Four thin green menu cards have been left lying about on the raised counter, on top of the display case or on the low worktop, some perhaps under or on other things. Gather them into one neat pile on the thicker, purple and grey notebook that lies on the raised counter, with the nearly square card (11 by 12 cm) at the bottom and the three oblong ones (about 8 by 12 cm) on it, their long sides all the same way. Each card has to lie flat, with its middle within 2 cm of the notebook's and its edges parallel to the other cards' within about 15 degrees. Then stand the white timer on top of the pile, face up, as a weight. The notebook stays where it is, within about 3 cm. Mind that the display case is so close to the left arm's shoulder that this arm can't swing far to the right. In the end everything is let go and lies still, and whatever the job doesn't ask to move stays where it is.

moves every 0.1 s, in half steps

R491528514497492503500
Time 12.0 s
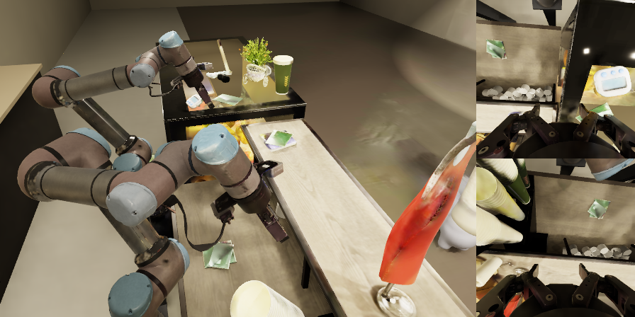C536 R527651387548587514468502595087 L473653561545588513471501596088

R465592548490474508500
R439654578483456516500
R428670585481450516500
R441638567484460513500
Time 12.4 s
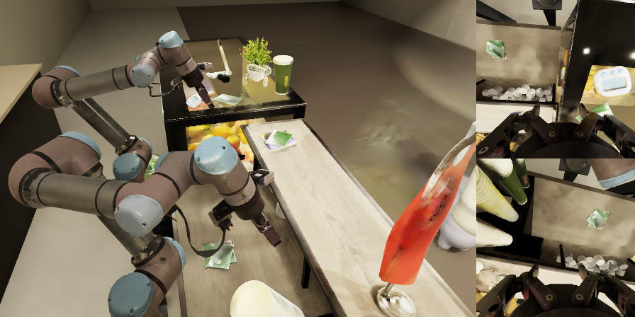C536 R521665394541590516455505589087 L473653561545588513471501596088

R458592545490472508500
R475550525495484504500
R487524512496492501500
R494512507
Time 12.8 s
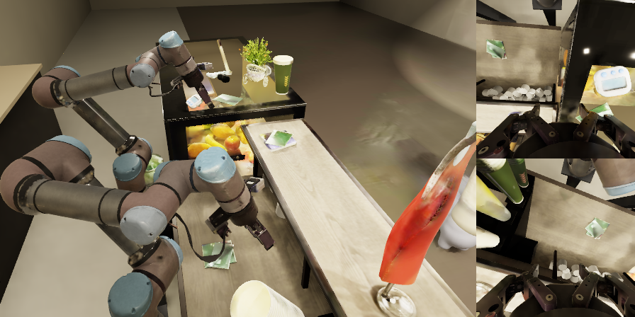C536 R517673398537591516447506585087 L473653561545588513471501596088

R499506503
hold
hold
hold
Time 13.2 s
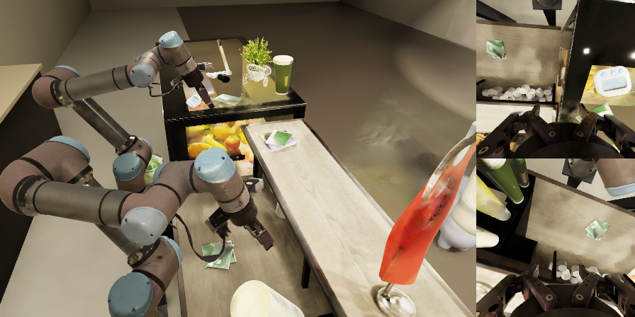C536 R517674398537591516446507584087 L473653561545588513471501596088

R504508505501498502500
R511536522500490506500
R519582548496476512500
R521636586490460519500
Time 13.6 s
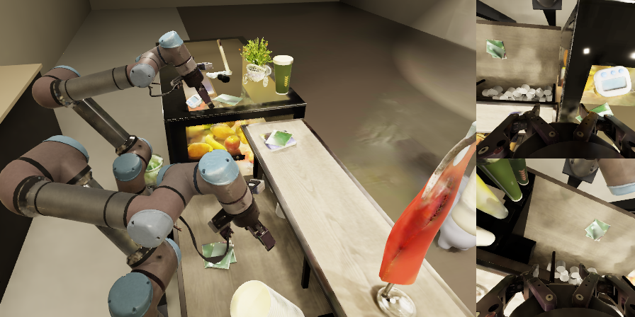C536 R518678401534592517443506582087 L473653561545588513471501596088

R511692625486444525500
R487740662479430528500
R481700635483444522500
R446722651479436523500
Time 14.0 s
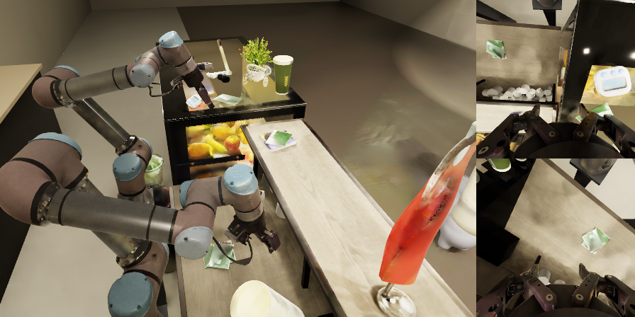C536 R519702417520596517424504565087 L473653561545588513471501596088

R449662611485454517500
R416690624480444519500
R381712629475438519500
R394674602480448514500
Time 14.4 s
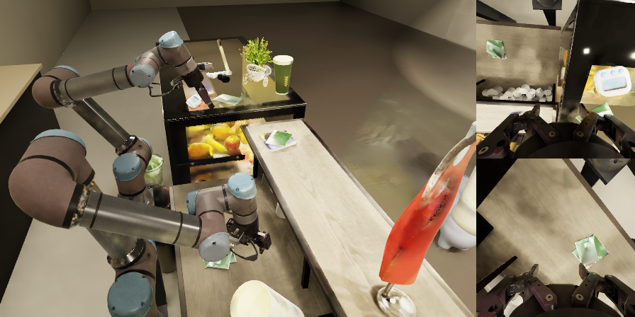C536 R510725432509599513411502546087 L473653561545588513471501596088

R367684598475444514500
R356674581477444511500
R354660567477448511500
R375628548481456507500
